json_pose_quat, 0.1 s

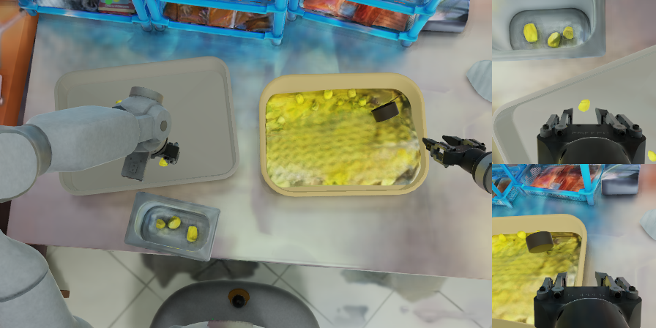R 492 -397 103, 50 31 -81, 23 -95 -22, 46. L 417 179 60, 0 0 -100, 18 98 0, 38. Camera 154 -21 1353, 20 1 -98, 7 -100 0
{"right": {"position": [0.492, -0.397, 0.103], "rotation": [0.140, -0.948, -0.078, -0.275], "gripper": 0.046}, "left": {"position": [0.417, 0.179, 0.060], "rotation": [0.002, -0.088, -0.996, 0.002], "gripper": 0.038}}

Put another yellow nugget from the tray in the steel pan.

{"left": {"position": [0.418, 0.181, 0.053]}}
